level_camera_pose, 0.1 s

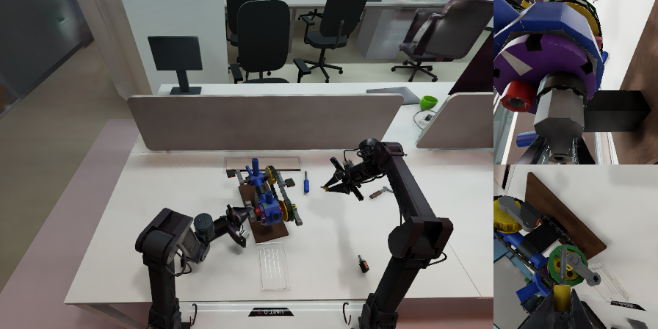R 282 671 501, -63 77 12, 59 57 -58, 13. L 15 764 467, 84 4 54, -2 100 -5, 17. Camera 890, 0 74 67, 100 0 0
R571668375437577512559557442013 L504691367584504554498600495017

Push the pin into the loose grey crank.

R564666374434575504550548428000 L504691366585503552499600497000
